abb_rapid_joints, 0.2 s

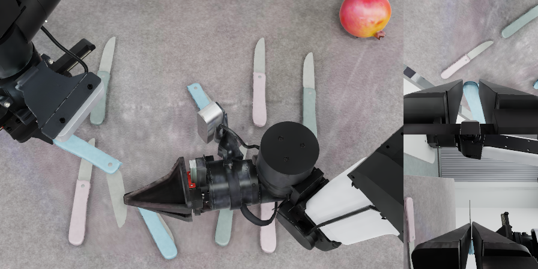R joints 40 112 30 81 -58 89, 189 51 128, -13 99 -2, 0 2 100, 2. L joints -25 100 86 -78 8 107, 272 148 138, -11 -12 -99, 74 -67 0, 19. Camera 2 -15 723, 41 -2 -91, -1 -100 2
T_ROB_R: MoveAbsJ [39.7,112.5,29.6,81.0,-57.9,88.9], vmax, fine, tool0;
T_ROB_R: g_MoveTo 1.6;
T_ROB_L: MoveAbsJ [-25.0,99.6,85.6,-78.0,7.6,107.3], vmax, fine, tool0;
T_ROB_L: g_MoveTo 19.1;

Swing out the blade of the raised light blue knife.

T_ROB_R: MoveAbsJ [39.5,114.2,33.7,78.4,-65.2,89.1], vmax, fine, tool0;
T_ROB_R: g_MoveTo 0.0;
T_ROB_L: MoveAbsJ [-24.8,100.2,86.2,-79.6,7.6,115.8], vmax, fine, tool0;
T_ROB_L: g_MoveTo 0.0;
